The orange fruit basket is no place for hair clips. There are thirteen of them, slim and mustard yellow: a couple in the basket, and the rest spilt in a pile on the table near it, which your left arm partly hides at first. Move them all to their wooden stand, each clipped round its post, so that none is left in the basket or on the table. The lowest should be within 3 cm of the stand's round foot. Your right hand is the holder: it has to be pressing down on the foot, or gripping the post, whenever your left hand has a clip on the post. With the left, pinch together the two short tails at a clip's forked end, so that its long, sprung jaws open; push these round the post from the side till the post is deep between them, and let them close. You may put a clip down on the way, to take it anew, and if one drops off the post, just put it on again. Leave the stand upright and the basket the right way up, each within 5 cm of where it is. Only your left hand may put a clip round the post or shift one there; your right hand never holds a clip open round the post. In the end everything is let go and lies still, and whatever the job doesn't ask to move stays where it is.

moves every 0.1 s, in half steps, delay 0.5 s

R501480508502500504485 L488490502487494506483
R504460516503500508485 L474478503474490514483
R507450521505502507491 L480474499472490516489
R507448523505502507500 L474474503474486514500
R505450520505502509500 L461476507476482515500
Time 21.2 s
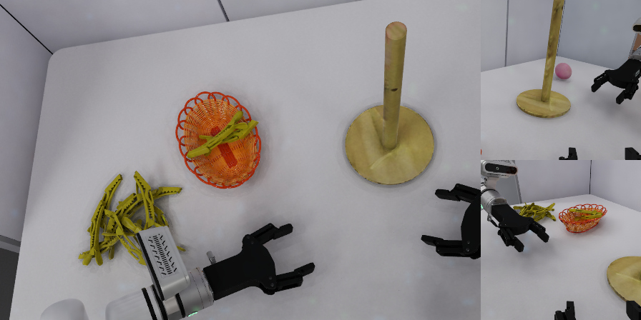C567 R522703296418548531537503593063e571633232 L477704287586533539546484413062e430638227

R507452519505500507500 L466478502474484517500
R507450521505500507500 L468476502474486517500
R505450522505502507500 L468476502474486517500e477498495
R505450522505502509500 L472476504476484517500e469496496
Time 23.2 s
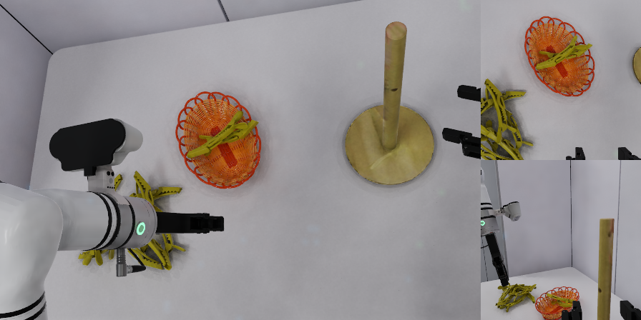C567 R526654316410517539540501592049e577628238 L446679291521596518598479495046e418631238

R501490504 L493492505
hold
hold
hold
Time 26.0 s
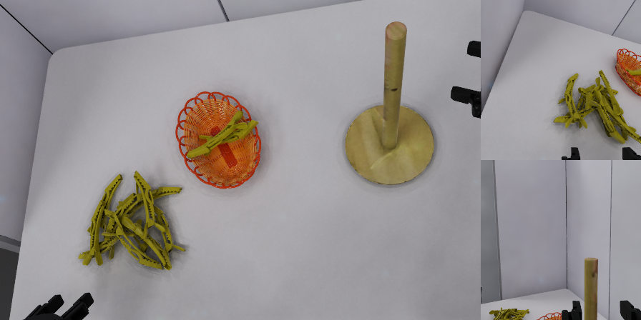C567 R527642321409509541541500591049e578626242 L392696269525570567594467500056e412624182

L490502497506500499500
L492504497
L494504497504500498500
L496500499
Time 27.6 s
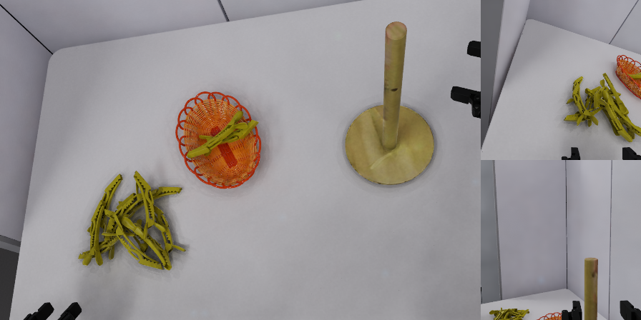C567 R527641321409509541541500591049e578626242 L387699267527564572593464497056e409625187

R464492515 L510524531
R466494515 L511520523
R469500512 L508518517
R471500510 L508516513
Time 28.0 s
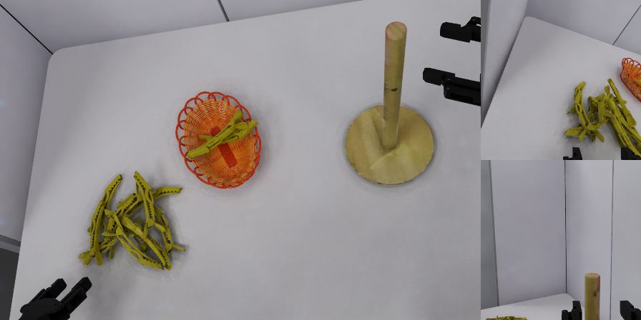C567 R519637325409509541541500591049e574627244 L389702277528564572593463497053e407627193

R475502509e500500500 L505512509
R477502509e502500500 L505512507
R493500509500502500460 L505508505500500498460
R499500504500502500460 L504506503500500498460
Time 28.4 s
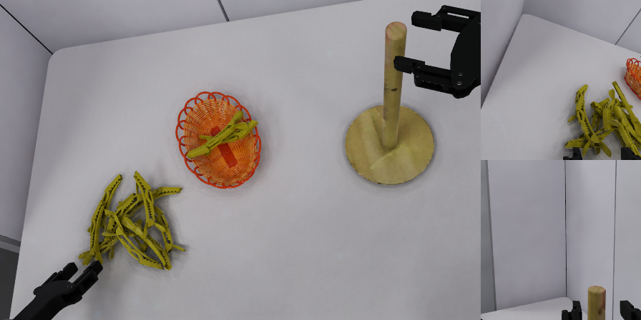C567 R513636328409509541541500591049e571627245 L391706283528564572593462497053e407629198

R500500500500500500465 L502502500500500500471
R500500500500500500480 L500500500500500500488
R500500500500500500480 L500502500498500500488
R498500500500500500480 L500502498498500500488
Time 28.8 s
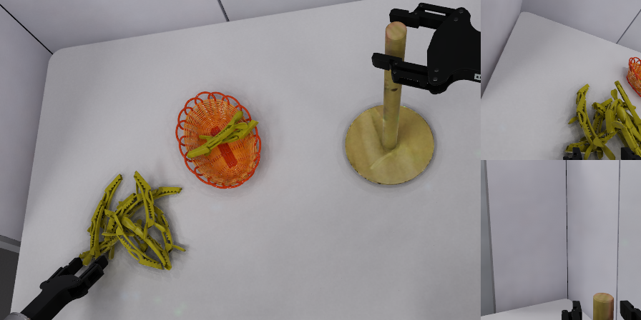C567 R508636330409509540541500591042e570627246 L392709285528564572593462497046e407629200

L500492498
L500484500
L500466498
L499456496
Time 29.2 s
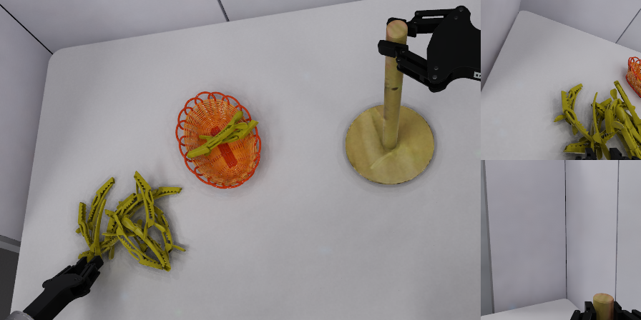C567 R508636330409509541541500591021e570627246 L392709286529564571592462497023e407630201

L498460496
Re513500494 L499480496
Re515500494 L499482496
R508500501 L501480496
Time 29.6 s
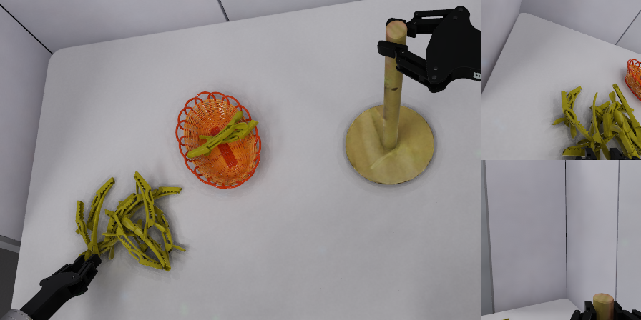C567 R508636330409509541541500591021e570627246 L392707286529564571592462497023e407629200

L500480498
L499484496
L500488498
L502490498
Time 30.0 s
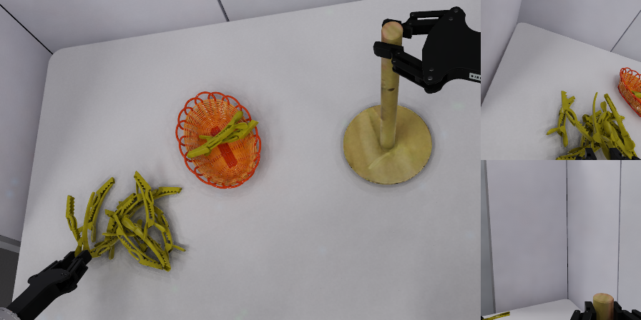C567 R507636330409509540540500591021e570626246 L392699286529564571592462497023e407628195

L502490498
L500490498
L500490498
L500494498
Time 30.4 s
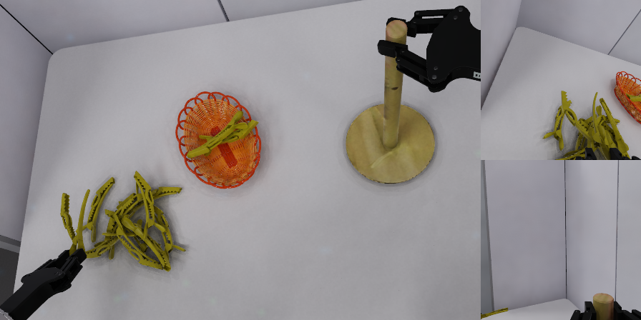C567 R508636330409509541541500591021e571626246 L392695286529564571592462497023e407627193

Re512498496
Re512498496
hold
hold
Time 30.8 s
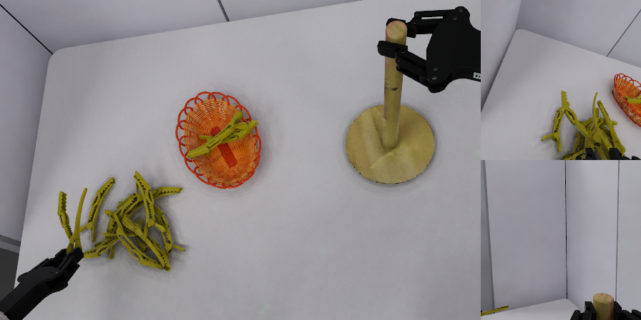C567 R508636330409509541541500591021e572626245 L392692286529564571592462497023e406626192

hold
hold
hold
hold
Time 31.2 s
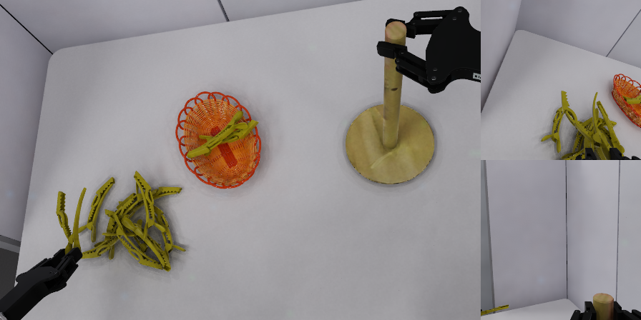C567 R508636330409509541541500591021e573626245 L392692286529564571592462497023e406626192

hold
L527486492501512506490
L552474483500524512490
L565478486500528514490
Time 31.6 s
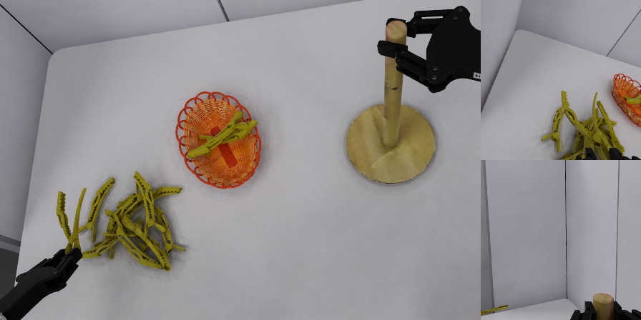C567 R508636330409509541541500591021e573626245 L392692286529564571592462497023e406626192

L563488490500528514490
L566496499502530512490
L567502505504530512490
L570506511504530512490
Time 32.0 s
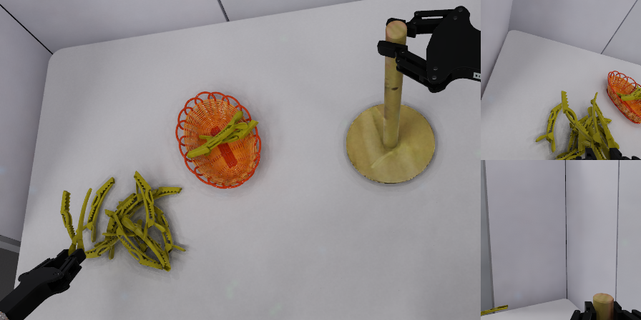C567 R508636330409509541541500591021e573626245 L396690285531565569593465491023e407626191

L571508515504530512490
L567510520506530511490
L566514524506530511490
L566516526505530509490
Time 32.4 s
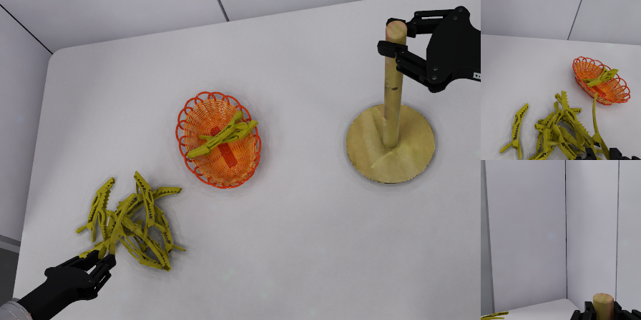C567 R508636330409509541541500591021e573626245 L408688283538568563593473473023e407625188

L564516528507530509490
L562518528507530507490
L562520528507530507490
L562520530507530507490e512518559
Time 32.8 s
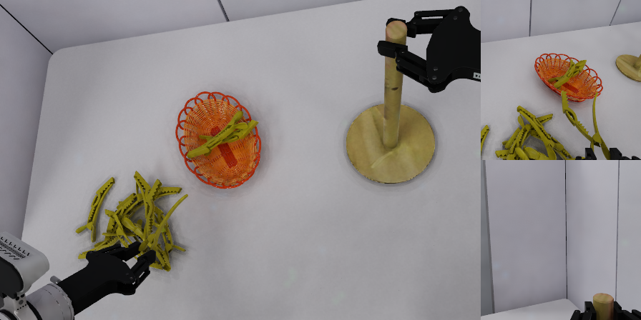C567 R508636330409509541541500591021e573626245 L424690286546571554585483450023e407627193

L563520532507532505490e514516563
L567520532506532503490
L567520532509530505490
L565520532508526503490
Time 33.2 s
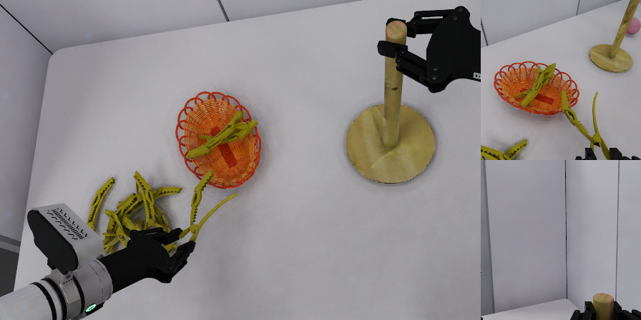C567 R508636330409509541541500591021e573626245 L438695290553572545572491431023e407630202

L563520534506522501490
L563520534504514501490
L565520536502506500490
L565520534
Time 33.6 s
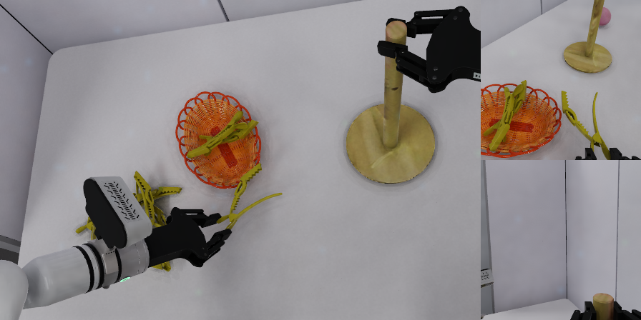C567 R508636330409509541541500591021e573626245 L450699296559573536555497416023e409632214

L565518534
L562514530
L554510525
L543508521
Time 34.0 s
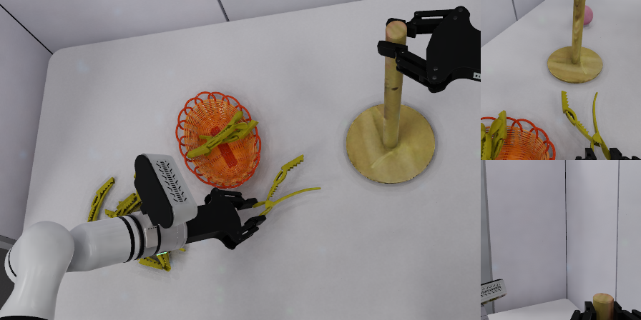C567 R508636330409509541541500591021e573626245 L463704302562573531543502410023e413633225

L524504513
L519502510e496494515
L522504511e494492517
L518500516
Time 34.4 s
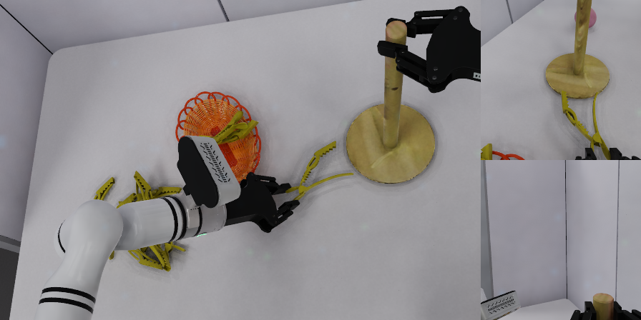C567 R508636330409509541541500591021e573626245 L474708308562572530543501410023e420634232

L514500514
L515500508
L515500506
L513502506
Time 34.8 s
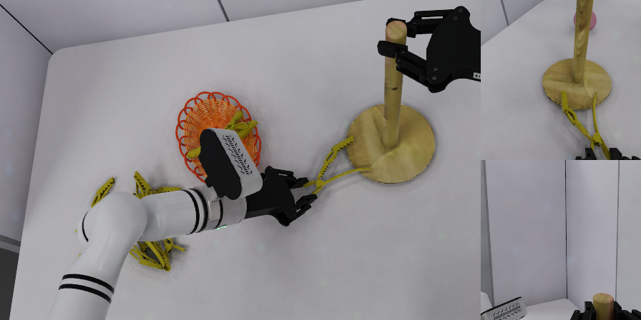C567 R508636330409509541541500591021e573626245 L480709310562572530542501409023e422634235

L513502506e496494513
L513502506e491492511
L501498508
L497498504
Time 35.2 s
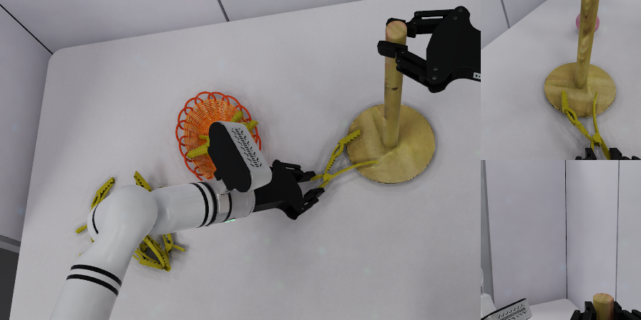C567 R508636330409509541541500591021e573626245 L483709313562572530542501409023e423633237

hold
hold
hold
L515500506
